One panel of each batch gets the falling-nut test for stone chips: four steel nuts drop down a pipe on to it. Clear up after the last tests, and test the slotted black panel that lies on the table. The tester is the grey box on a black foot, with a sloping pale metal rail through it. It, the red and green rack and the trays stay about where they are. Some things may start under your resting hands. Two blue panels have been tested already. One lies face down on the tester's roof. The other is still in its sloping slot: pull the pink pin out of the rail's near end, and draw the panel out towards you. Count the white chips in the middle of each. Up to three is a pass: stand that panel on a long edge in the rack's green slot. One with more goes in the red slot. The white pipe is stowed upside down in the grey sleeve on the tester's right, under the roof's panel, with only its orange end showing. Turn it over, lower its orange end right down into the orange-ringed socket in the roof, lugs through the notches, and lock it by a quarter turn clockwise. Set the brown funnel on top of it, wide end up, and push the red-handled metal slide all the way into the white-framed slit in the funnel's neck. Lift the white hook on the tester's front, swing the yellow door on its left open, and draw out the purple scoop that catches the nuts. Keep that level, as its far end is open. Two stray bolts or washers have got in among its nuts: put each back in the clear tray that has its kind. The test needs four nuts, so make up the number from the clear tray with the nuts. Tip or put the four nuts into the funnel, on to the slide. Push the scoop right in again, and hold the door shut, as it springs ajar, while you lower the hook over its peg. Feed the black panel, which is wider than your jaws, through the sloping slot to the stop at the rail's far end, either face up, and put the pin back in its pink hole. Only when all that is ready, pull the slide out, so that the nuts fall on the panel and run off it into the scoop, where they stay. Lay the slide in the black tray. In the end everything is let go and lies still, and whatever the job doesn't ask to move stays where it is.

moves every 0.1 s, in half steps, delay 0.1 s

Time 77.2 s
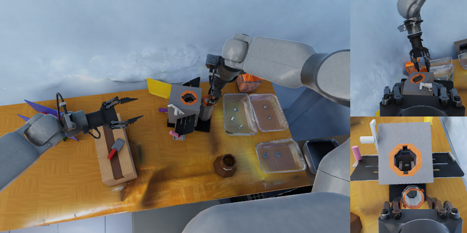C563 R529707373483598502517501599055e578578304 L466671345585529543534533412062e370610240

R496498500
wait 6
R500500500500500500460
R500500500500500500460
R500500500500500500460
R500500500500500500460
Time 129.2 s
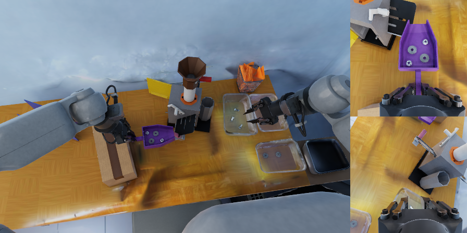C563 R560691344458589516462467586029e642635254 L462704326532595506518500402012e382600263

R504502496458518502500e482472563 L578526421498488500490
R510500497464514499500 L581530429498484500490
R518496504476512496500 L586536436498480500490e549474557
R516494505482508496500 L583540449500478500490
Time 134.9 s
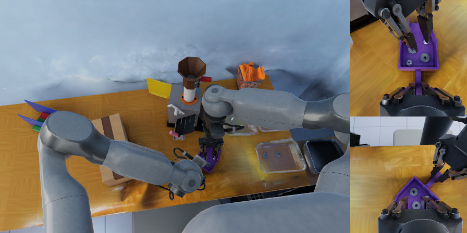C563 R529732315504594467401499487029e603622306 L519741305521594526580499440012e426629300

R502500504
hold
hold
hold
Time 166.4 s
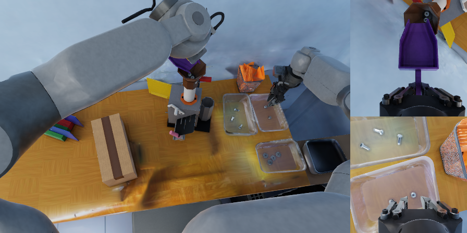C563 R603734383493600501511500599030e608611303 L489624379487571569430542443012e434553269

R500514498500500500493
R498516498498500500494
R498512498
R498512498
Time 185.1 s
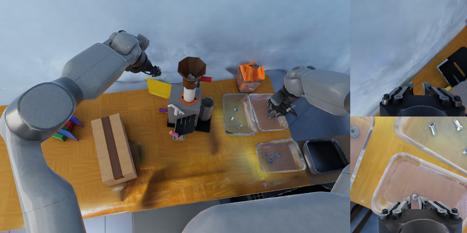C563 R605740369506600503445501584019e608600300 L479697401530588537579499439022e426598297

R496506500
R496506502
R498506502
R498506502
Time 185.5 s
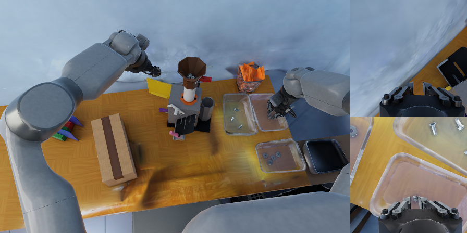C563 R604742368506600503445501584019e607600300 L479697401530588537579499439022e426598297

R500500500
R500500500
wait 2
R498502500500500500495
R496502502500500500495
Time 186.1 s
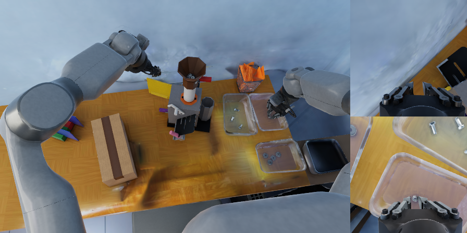C563 R605742369506600503445501583018e607601301 L479697401530588537579499439022e426598297

R496502500500500500493
R498502500500500500493
R498502500500500502494
R496502500500500502495
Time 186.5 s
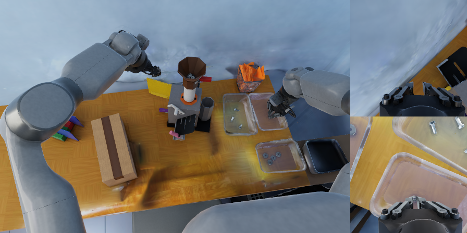C563 R605742369506600503445501583012e607601301 L479697401530588537579499439022e426598297

R496500500500500500495
R496500500500500500495
R496500500500500500506
hold
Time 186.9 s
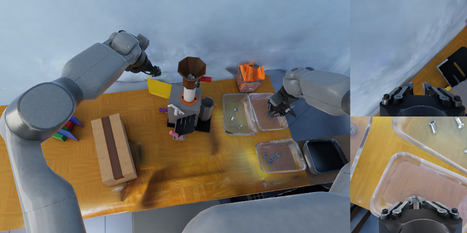C563 R605742369506600503445501584011e607601301 L479697401530588537579499439022e426598297

hold
hold
hold
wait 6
R500478498 L500518500500500500478
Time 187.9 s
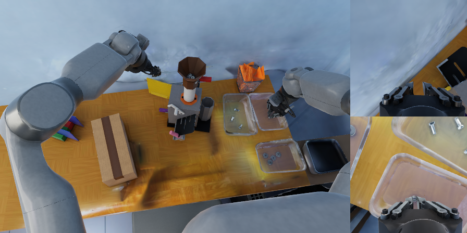C563 R604742369506600503445501583011e607600300 L479697401530588537579499439022e426598297

R498456498 L500536500500500500478
R495432506 L497550492498504500487
R491420507502502502500 L493552485500506500500
R462406519501506508500 L481530466502516498500
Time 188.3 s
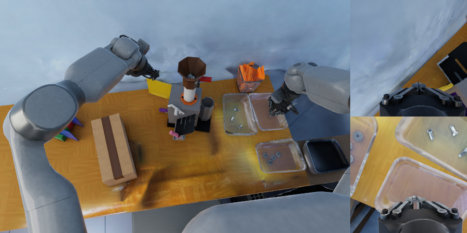C563 R603733368506600502445502583011e608595298 L479703400531588537578499437000e425600298

R437398528501510512500 L471514445502526498500e462476478
R420392541501510512500 L474504437502530498500e460470474
R418388543501510512500e495476491 L486502434502532498500
R418386545503510514500e495480493 L500504430500530496500
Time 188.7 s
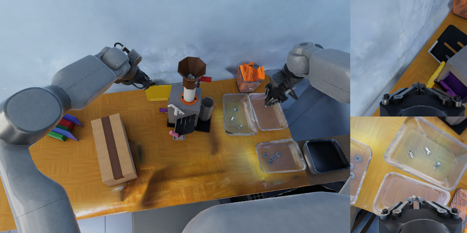C563 R590714371498600500451499587011e607588295 L475706390539586533564500423000e419598294

R416388544503512516500 L508502432500530496500
R418390539501512512500 L522502434501530494500
R412390536501512512500 L528502438501528494500
R409390530501512512500 L535502447500526496500
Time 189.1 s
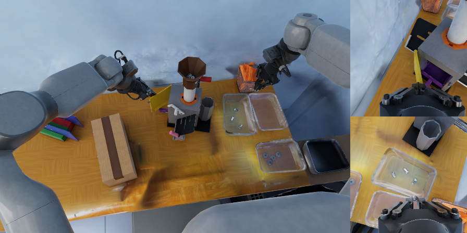C563 R573693378488599499459496591011e604583295 L477706377548584524546499411000e414595291

R409392526501512512500 L538500457500522496500
R406394519499512512500 L537500469500518498500e496506500
R404394515499514512500 L535500473500516498500e498508502
R401398509499514512500 L524500484500508496500
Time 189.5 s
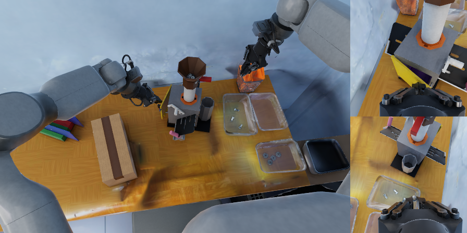C563 R554673381479598499469495595011e598578295 L484706369553583517532499405000e413594290

R399398505499514512500 L507504495
R400400501497514510500 L502504498
R398400501497514510500 L502502498
R395416488497518512500
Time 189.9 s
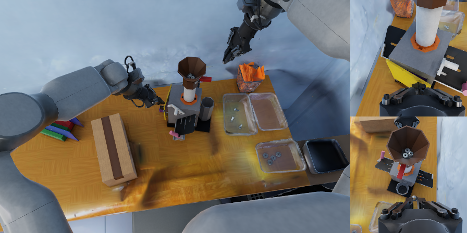C563 R534654381470595498480496598011e590572295 L486706368554583516530499404000e413595290

R394432476497522512500
R415482458493522507500
R433524448494520503500
R459550462494512499500e495488491
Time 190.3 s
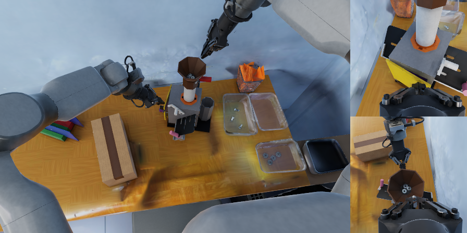C563 R515645375464593500497499600011e586567293 L486706368554583516530499404000e413595290

R473550483e486496501
R488546501
R486546499
R494528499
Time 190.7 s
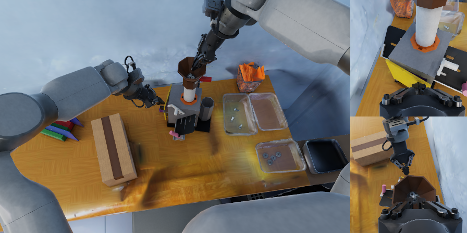C563 R510655372464593500501500600011e585567293 L486706368554583516530499404000e413595290

R498510498
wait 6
L504500498
L508500497
L510500497500502500500
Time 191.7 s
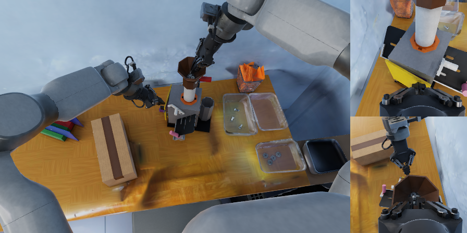C563 R509657372464593499501501600011e584568294 L486706368554583516530499404000e413595291

L512500497
L512500497
L512500497500502500500
L512500497
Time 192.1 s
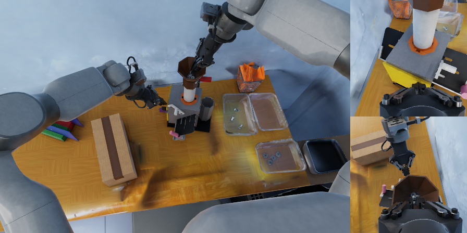C563 R509657372464593499501501600011e584568294 L488706367554583515529499404000e414595291

L516500495500504500500
L500500500500500500500
hold
hold
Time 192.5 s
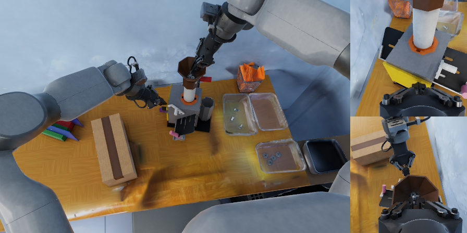C563 R509657372464593499501501600011e584568294 L488706368554583516529499404000e414595291

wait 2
R500500502500500500514
R500500502500500500507
hold
R498504498
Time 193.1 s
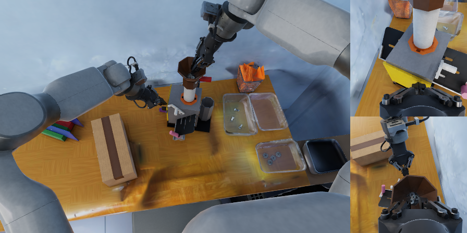C563 R509657372464593500501500600019e584568294 L488706368554583516529499404000e414595291

R498504498
R500504498
R500504498
R500504498
R500504498
R500504498
R500504498
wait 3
R506480499
R514462499
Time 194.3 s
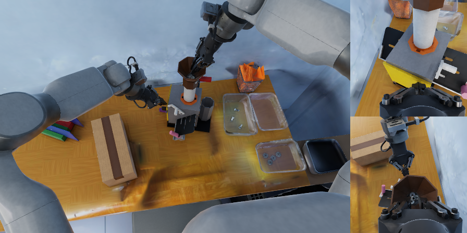C563 R509657372464593499501501600019e585567294 L488706368554583516529499404000e414595291

R522430496504504504500
R527412490505506507500
R522402456511516515500e565448410
R513402427516526524500e596448374
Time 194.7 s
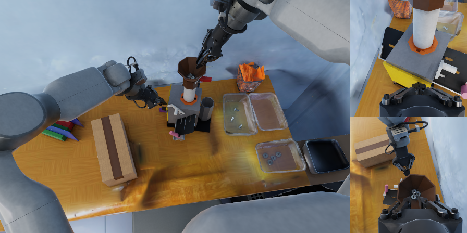C563 R513645369461592502504499600019e590564287 L488706368554583516529499404000e414595291

R510432413520534528500
R503464420519536530500
R492532435517534532500e608538416
R482576458517536532500e581546447
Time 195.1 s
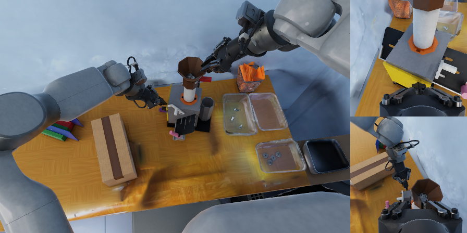C563 R514635357448581527530488595019e611562267 L488706368554583516529499404000e414595291

R487620465511538529500
R481628468511536529500
R481638468509536529500
R479644468507536529500
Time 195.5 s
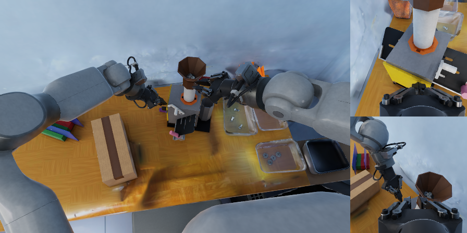C563 R511654355443562554558485580019e621572266 L488706368554583516529499404000e414595291

R479648466506536527500
R479654464504534524500
R477642464502528522500e420608649
R477632464500522518500e422632631
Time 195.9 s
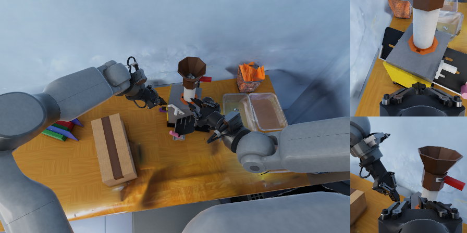C563 R508677353449543575581493559019e614586287 L488706368554583516529499404000e414595291

R480598472501516512500
R486576479499512508500
R489538489500506504500e490564521
R493518493e512538501
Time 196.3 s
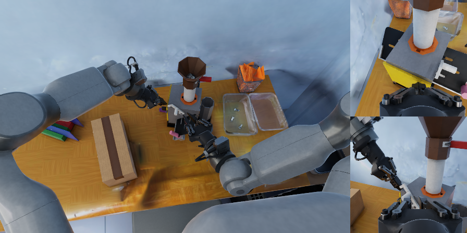C563 R506693349455537581587499549019e603605304 L488706368554583516529499404000e414595291

hold
R502500504
R502500504
R502500504
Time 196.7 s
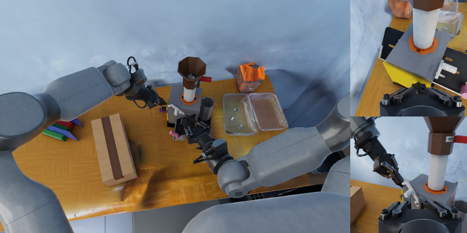C563 R505694348455537581587500548019e604609305 L488706368554583516529499404000e414595291

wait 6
R492508517500500500495
R483514535500498500495
R474518540500500500493e500536504
R471516535500500500494e499544506
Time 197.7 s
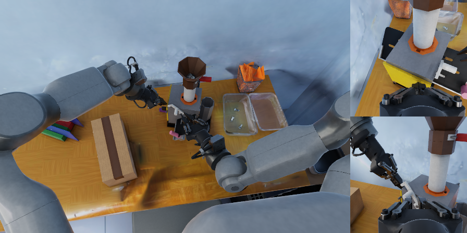C563 R503696353455537581587499549014e603610306 L488706368554583516529499404000e414595291

R468516521500500502495
R467514511
R464518501
R466522501e481538512
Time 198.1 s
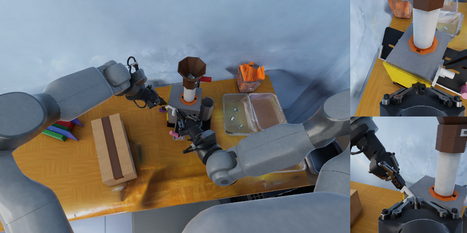C563 R497699357455537582587499549008e600617308 L488706368554583516529499404000e414595291

R480516500e496532504
R494508497
hold
hold
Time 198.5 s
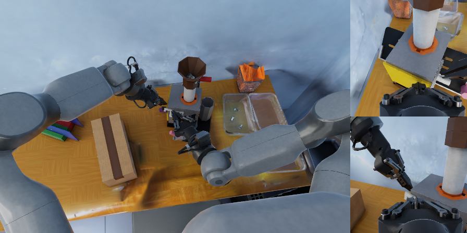C563 R494701357455537581587500549007e598621309 L488706368554583516529499404000e414595291

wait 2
R498504500
R496508500
R496508500
R494508499
R494510501e504524498
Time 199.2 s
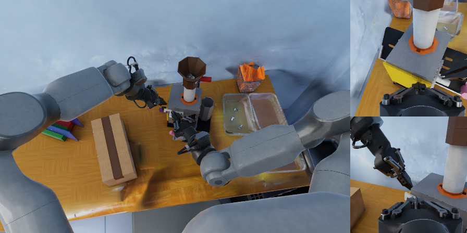C563 R494702357455537581587499549007e598622309 L488706368554583516529499404000e414595291

R494508501e508524497
R498510500
R500500500
hold
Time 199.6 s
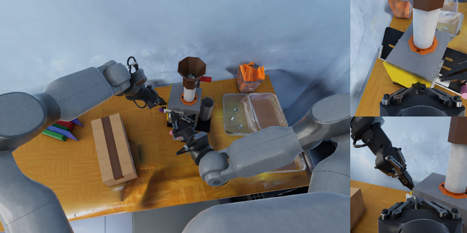C563 R493702357455536581587500549007e598625309 L488706368554583516529499404000e414595291

R500500498
R500500500
hold
R509486485500500500524 L490484497
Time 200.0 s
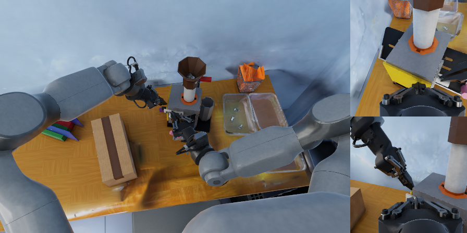C563 R493702358455536581587499549007e599624308 L488706368554583516529499404000e413595291

R517474469500500500524 L478468494
R547458472490490497517 L461442492
R574450487481480492505 L442428493
R615430517477478488500 L436424494
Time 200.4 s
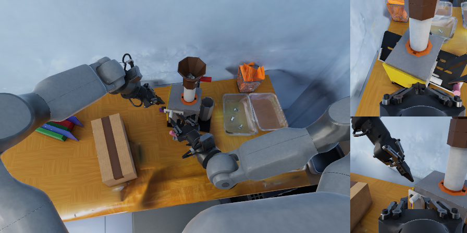C563 R497699351450543575583500555030e608619301 L484698365555582514528498404000e410590287

R628422526473474487500e667444304 L440428494
R637410537473476489500e632486309 L452446496
R639408543473478491500 L462462500e476488474
R631408544475476490500 L476486502e483500486
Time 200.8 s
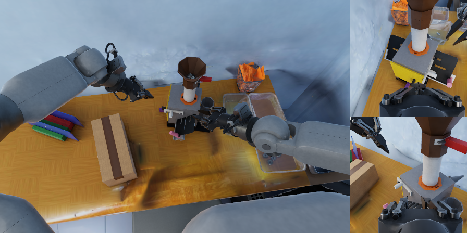C563 R519689350441565548567507574031e635608272 L476685362555582515528498404000e405583279

R624410546475474488500 L485494507
R584400552485468485500 L489500505
R549394559494460481500 L489502507
R499396558504454476500e409360576 L489502507
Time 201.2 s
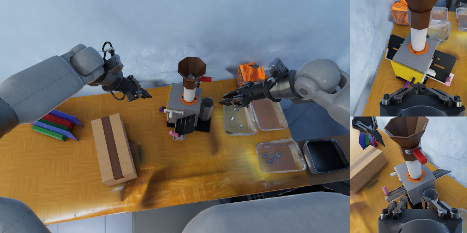C563 R538673356439577520548516586031e636601266 L475683362555582514528498404000e403583278

R466398567514454477500e388364578 L489502507
R453434554514458479500 L489502507
R457466548514464481500 L489502507
R467502531507474487500 L489502507
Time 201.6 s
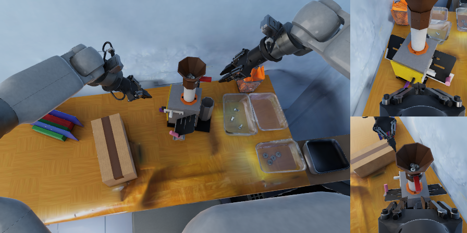C563 R532657366445583508521504598031e618580279 L474683362555582514528498404000e403583278

R474514522505480490500e443474535 L491500507
R487514511502490496500e466482519 L494500503
R496506504 L496500502
L496500502
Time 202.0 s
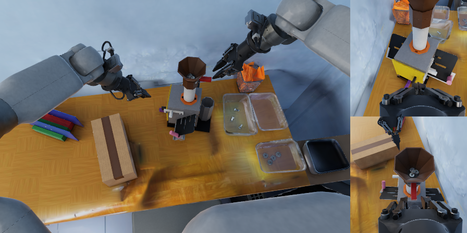C563 R528658370449586505509500600031e609576285 L474683363554582515529499404000e403583278

hold
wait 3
R494510501
R488522501
R480534498
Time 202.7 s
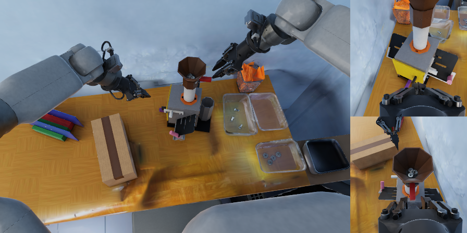C563 R527659371449586506510499599031e609576286 L473683363554583515529499404000e403583278

R476540496498500500500
R478536494
R483532492
R488518495e488494505
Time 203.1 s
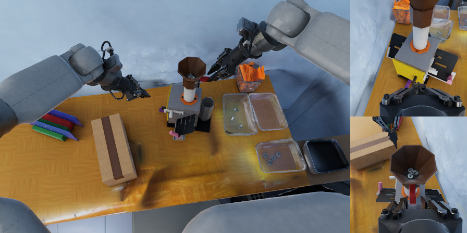C563 R524665371449586506511499599031e607577288 L473683363554583515529499404000e403583278

R494508495e490492501
R500504498
hold
hold
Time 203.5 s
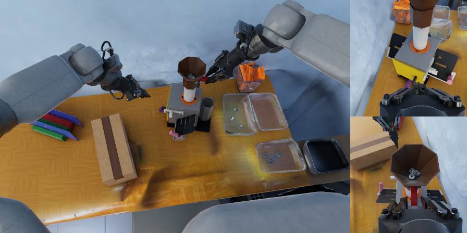C563 R522667371449586505510500599031e606576289 L473683363554583515529499404000e403583278

hold
R500500498500502500494
R500500498500502500494
R500500496500500500488
R502500498500500500488
R502500500498500500488
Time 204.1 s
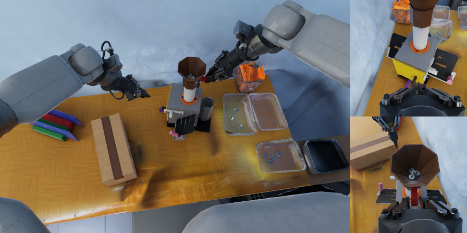C563 R522667371449586506511500599021e606576289 L473683363554583515529499404000e403583278

R500500500498500500489
R500502500500500500491
R500504498500500500492
R500502498500500500495
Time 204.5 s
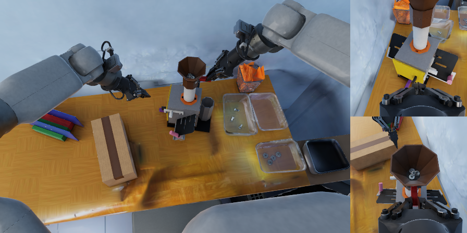C563 R522666371449586505511500599014e606576289 L473683363554583515529499404000e403583278

R500502498500500500495
R500504498500500500504
hold
hold
hold
R502502498
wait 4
R516502495
R533502495
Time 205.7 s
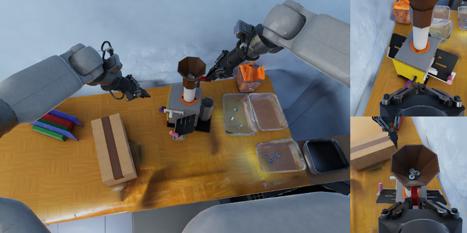C563 R523666371449586506511500599014e607576288 L473683363554583515529499404000e403583278

R543502496
R545500496
R543500496
R543498496
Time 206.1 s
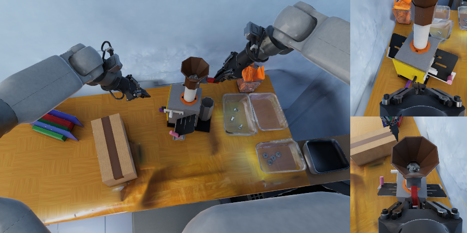C563 R530667369449586505510500599014e610577285 L473683363554583515529499404000e403583278

R539496496
R536496497
R520494500
R508494503
